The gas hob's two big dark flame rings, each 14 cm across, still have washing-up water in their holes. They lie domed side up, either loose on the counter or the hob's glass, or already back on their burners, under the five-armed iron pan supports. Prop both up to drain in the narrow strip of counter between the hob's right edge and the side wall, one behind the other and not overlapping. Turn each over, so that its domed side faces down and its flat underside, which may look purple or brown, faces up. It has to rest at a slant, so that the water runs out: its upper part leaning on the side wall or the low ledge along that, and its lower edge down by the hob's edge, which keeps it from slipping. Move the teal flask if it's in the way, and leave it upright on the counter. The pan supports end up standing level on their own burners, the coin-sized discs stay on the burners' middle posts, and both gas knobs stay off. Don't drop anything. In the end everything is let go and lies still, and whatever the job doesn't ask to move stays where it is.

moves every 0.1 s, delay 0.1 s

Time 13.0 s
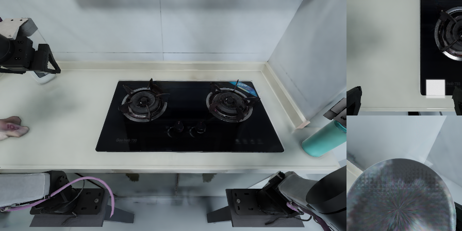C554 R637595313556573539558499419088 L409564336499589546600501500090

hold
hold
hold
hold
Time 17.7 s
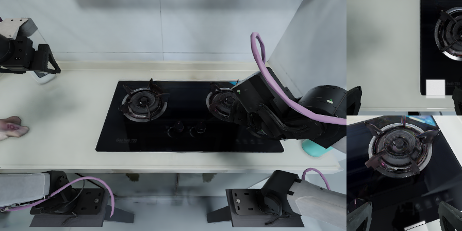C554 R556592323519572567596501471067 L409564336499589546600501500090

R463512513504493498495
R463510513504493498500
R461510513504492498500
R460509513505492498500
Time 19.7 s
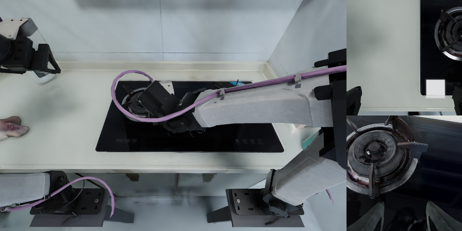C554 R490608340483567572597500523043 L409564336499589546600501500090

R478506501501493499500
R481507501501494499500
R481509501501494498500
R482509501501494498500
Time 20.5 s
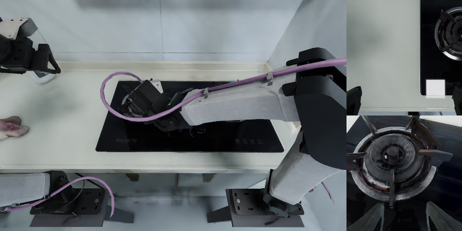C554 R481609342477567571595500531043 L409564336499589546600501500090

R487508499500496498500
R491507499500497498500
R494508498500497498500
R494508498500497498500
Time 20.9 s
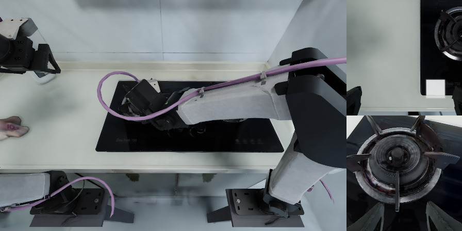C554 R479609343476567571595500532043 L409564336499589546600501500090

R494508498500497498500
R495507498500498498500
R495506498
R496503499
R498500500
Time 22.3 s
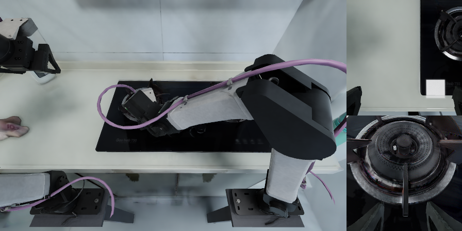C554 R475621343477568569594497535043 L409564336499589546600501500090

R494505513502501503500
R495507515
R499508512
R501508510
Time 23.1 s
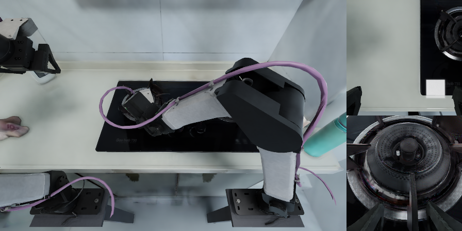C554 R472625348475566571594499535043 L409564336499589546600501500090

R501509508
R501506507
R502504505
R503502504
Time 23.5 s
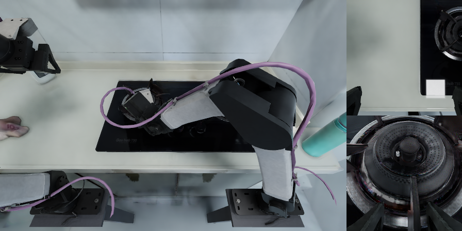C554 R471627350475566571594498535043 L409564336499589546600501500090

R503502503
R504502503
R504502503
R504503503
R503502502
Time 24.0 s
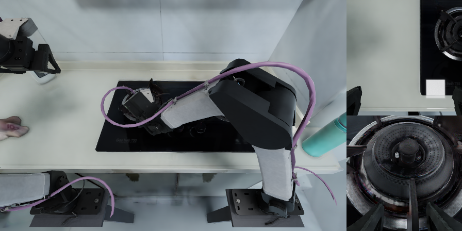C554 R472627350475566571594499534043 L409564336499589546600501500090

R501502500
R501502499
R501503499
R501502499
R501502499
R501502499
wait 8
R501501499500500499460
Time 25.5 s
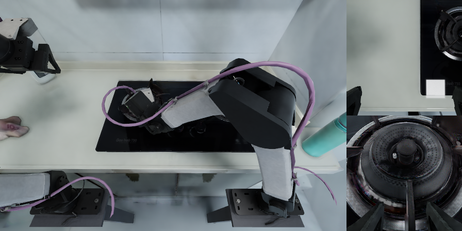C554 R472627351475566571594499534043 L409564336499589546600501500090

R500500499500500500460
R500500499500500500480
hold
R502501499
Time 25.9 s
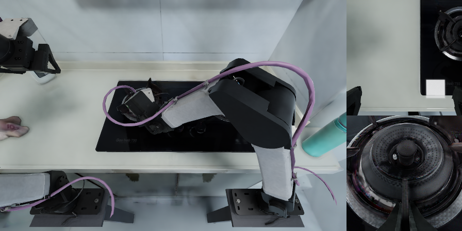C554 R472627351475566571594501533005 L409564336499589546600501500090

R502501500
R498488505503500501496
R494476510507501505496
R490463513510502508496
R486451516512503511496
R487441516512503512496
R488430516511504512496
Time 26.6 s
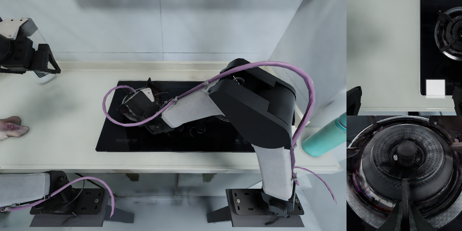C554 R472627351474566571594500534005 L409564336499589546600501500090

R488431515511504512496
R489421515511504512496 L510509505498502501500
R487423516512504514496 L510509505
R486425517513504515496 L508508504
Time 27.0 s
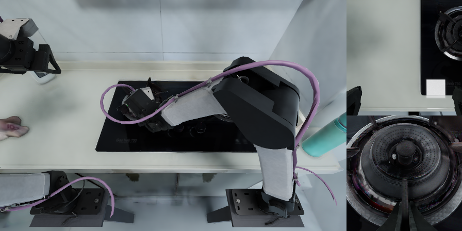C554 R473625351477568570594497535005 L410565336499589545600501499090

R484428517513505517496 L501503503
R483429518514505518496 L499502503
R483429519514505518496 L499502503
R483429519514505518496 L500502502
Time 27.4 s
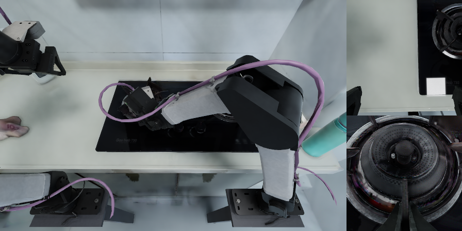C554 R473624350477569569593495535005 L411566336500589545600501498090

R484432518513505518496 L500502502
R487430515512505516496 L510511506498501501500
R494435510509504512496 L520519510496503502494
R499444506505502508496 L528526514494504502494
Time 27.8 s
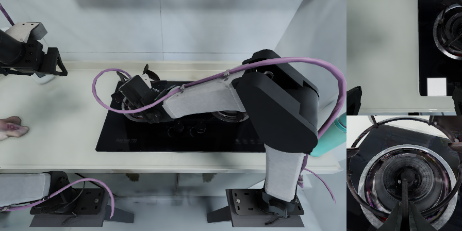C554 R470608354473559576594502533005 L413568337499590544600502497089

R512459501502501503496 L528527516494503502493
R521472497 L526526517495501503500
R533488496 L526525516496501503495
R541500497498499497496 L526525516496501503500
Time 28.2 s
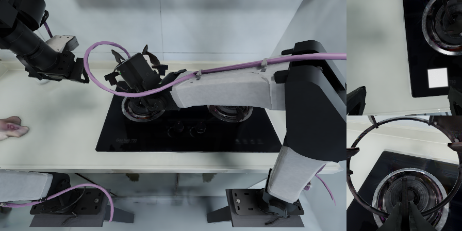C554 R472591355470553579595507531005 L424578342501593536599503490080

R546512496498498496496 L526525516496501503495
R543517495497496495496 L525525517496502504500
R537516494498494497496 L526526516496502504495
R532510493499493499496 L526526516495502504500
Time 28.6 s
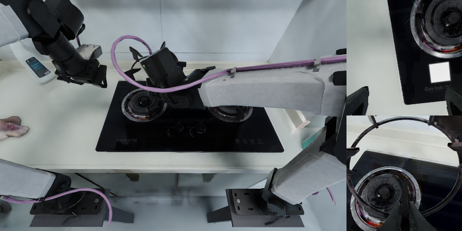C554 R489590355476554581596503527005 L434587347499595530599506484074

R530506494500493501496 L526526516495502503495
R529503495501493502496 L527525516495502503500
R529503496501493503496 L527521518496503503495
R528504496501493503496 L529518520498503502500
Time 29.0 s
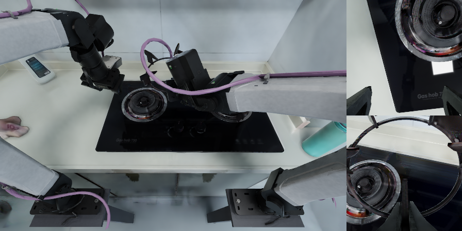C554 R504590353478555581596500527005 L443598351497598522597508479068

R528506496500492502496 L529518520497503502495
R527506496500491502496 L528520519497503503500
R526507495501491502496 L529521518496504503495
R526507494501491502496 L528522517495504503500
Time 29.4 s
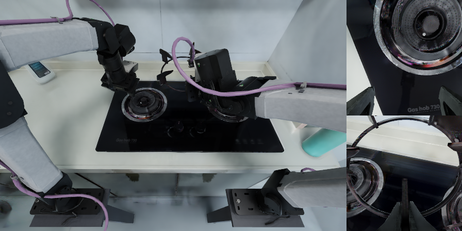C554 R521589353479554581597499526005 L455608357495598517596509473062

R524507494501490502496 L528522516495504503494
R523506496500490502496 L528522515495504503500
R521507496500489502496 L526521512494503504495
R515509495499489502496 L522518510494503503500
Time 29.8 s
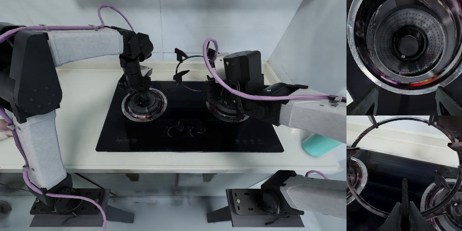C554 R535587352480552583597498524005 L465616363494599513594510468055

R509512493498488502496 L516515507494502504500
R497514493497488502496 L507508500495501503500
R489514494497488502496 L505506499495501503500
R484513495497488503496 L504505498495501503500
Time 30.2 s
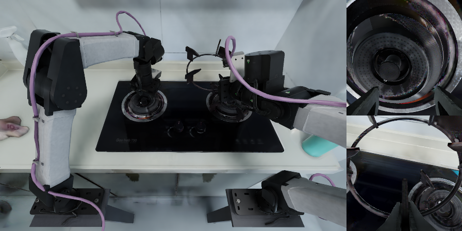C554 R541587352481552583597497525005 L471621366493599510593510465054

R483513496498489503496 L506506500495501503500
R485512496498491503496 L505508498495502503500
R486512497498492503496 L503508496495501503500
R487508498499492504496 L502506496495501503500
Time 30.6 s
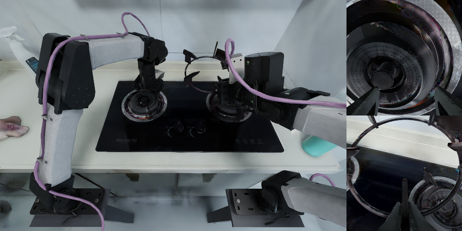C554 R540589351478553582596497528005 L473623368493599509593510464054

R488503500500493504496 L503505498495501503500
R490499502501495503496 L503505498495501503500
R494498503501497502496 L501504496496501503500
R497499502 L498503493496501502500
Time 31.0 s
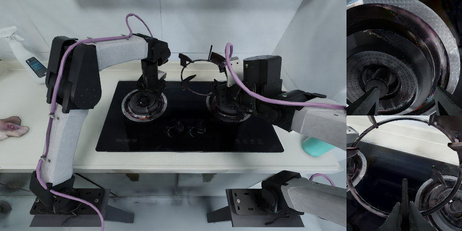C554 R538591350472553580594500533005 L475625369492599509592510463054

L497501493496501502500
L496501494496500502500
L496501494496500502500
L496501494496500502500
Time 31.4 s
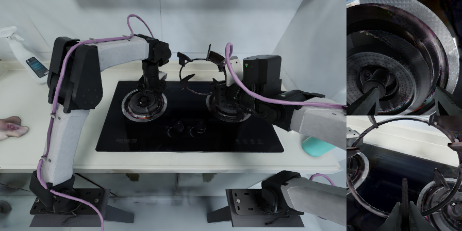C554 R537590351470553580594500535005 L475625369492599508592511463054

L497501495497500502500
L498501497
L499501498
hold
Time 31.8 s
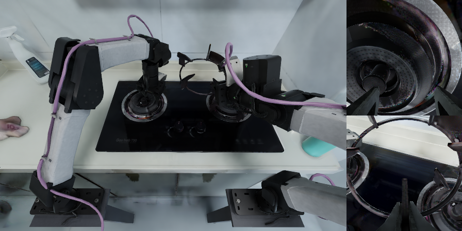C554 R537590351471553580594500535005 L475625368490599505592511463054

hold
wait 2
L502500498
L504501496
L505501495
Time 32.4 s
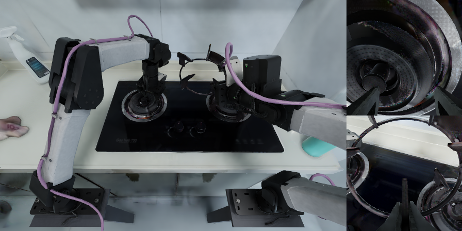C554 R537590351471553580594500535005 L475625367490599505592511462054

L505503493
L504505493
L502505494
L501505497
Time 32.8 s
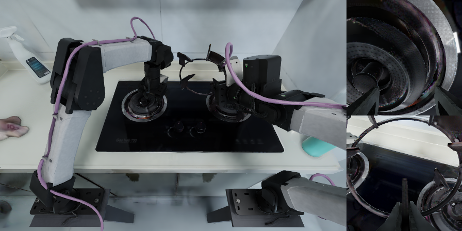C554 R537590351471553580594500535005 L476627365489599504592511462054

L501505499
L501504500
L501505500
L501506500
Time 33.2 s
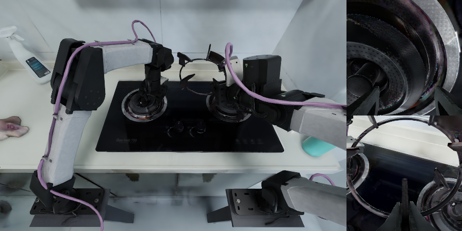C554 R537590351471553580594500535005 L476628365490599504592511462054

L500506499
L500507499
L500508499
L500507499
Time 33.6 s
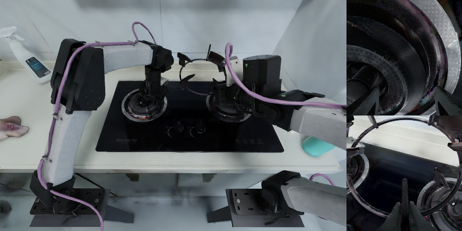C554 R537590350471553580594500535005 L476630365490599505592511462054

L500508499
L500509500
L500508499
L499511498
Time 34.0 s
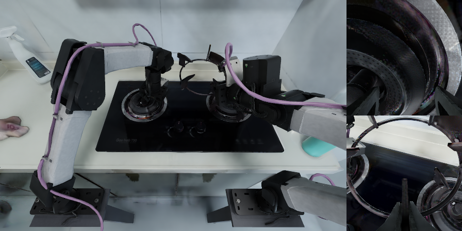C554 R537590350471553580594500535005 L477631366490599505592511462054

L499512498
L500511498
L500509498
L500507498
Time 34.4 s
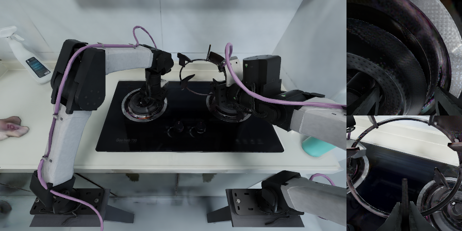C554 R537590350471553580594500535005 L477632365490599505592511462054

L499506498
L499506498
L500500500
hold
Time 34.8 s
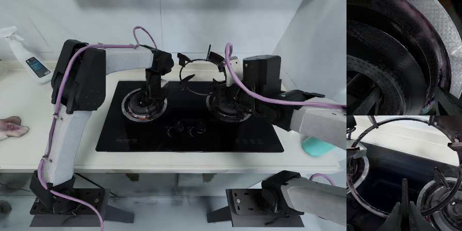C554 R537590350471553580594500535005 L477633366490599506592511462054

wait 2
L500500500500500500460
L500500500500500500460
L502500500500501499460
L502500500500501499460
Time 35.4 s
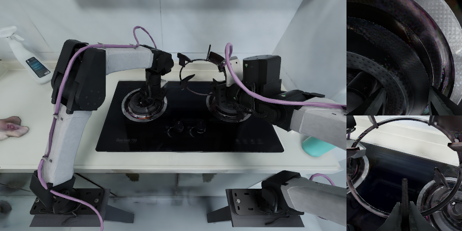C554 R537590350471553580594500535005 L476633366489599506592513463041

L502500500500501499460
L501490504503501499490
L500479507505501500490
L500471507505501500490
L501464506504501499490
L500455506505501500490
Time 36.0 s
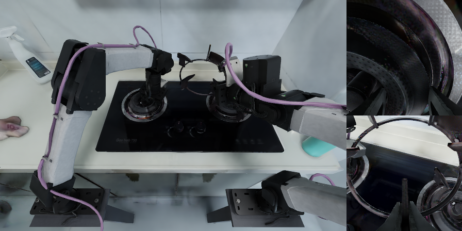C554 R537590350471553580594500535005 L476632366489599505592512463041

L499450505505501500490
L494445500505500500490
L490441496505500500490
L481441489507499499490
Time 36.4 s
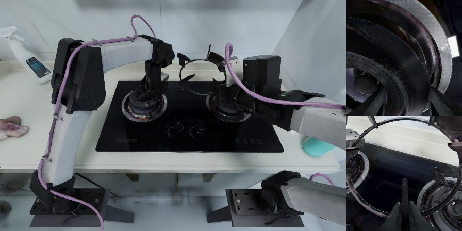C554 R537590350471553580594500535005 L477624366490599505592512463041

L474436485510498497490
R486503501499501499496 L468435483514498495490
R472506501 L467438484516497494490
R460508501498501498496 L466446489517497493490
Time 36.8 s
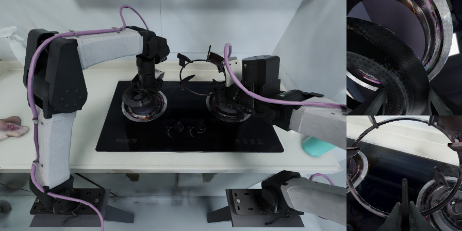C554 R535593350473555579594499534005 L471612358492599509593511464041

R456505502499501499496 L467452491517496493490
R459498506501504500496 L468455491516497493490
R462496509502507500496 L470455491517497493490
R463496509502508500496 L470454491517497493490
